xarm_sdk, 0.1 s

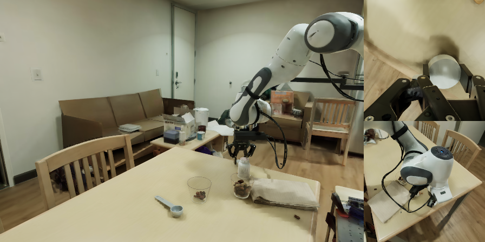R 532 -238 17, 0 0 -100, 82 57 0, 44. Camera 226 758 471, 53 -81 -24, -84 -55 0
arm.set_servo_cartesian([531.9, -238.1, 16.8, 179.9, 0.2, 124.9])
arm.set_gripper_position(422)

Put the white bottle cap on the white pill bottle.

arm.set_servo_cartesian([531.2, -237.6, 61.3, 180.0, 0.2, 125.0])
arm.set_gripper_position(29)
